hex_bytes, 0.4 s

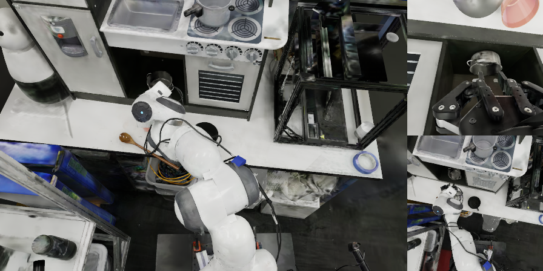R -200 1074 749, -1 72 69, -100 -2 1, 32. Camera 1296, 0 89 46, 100 0 0

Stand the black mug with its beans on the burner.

A2F33D7958DB7F58F1A24
